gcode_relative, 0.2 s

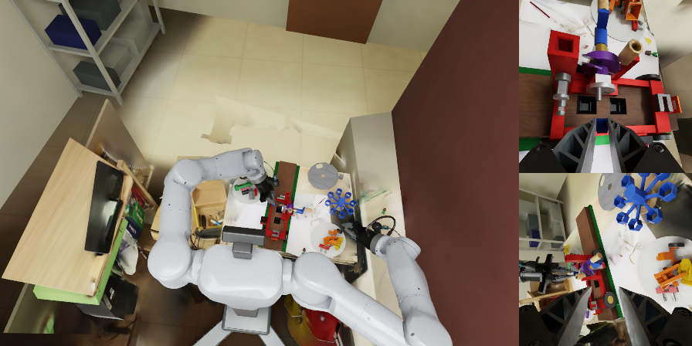R 257 -366 218, 52 54 -67, -34 -59 -74, 27. L 382 -76 98, -32 -48 -82, -95 10 31, 11. Camera -155 -47 1355, 48 3 -88, 10 -99 2

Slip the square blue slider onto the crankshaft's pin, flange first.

T1 G91 G1 X0.0 Y0.0 Z0.0 A0.0 B0.0 C0.0 S27.1
T2 G91 G1 X-0.9 Y-3.1 Z-0.3 A0.0 B0.0 C0.0 S0.0
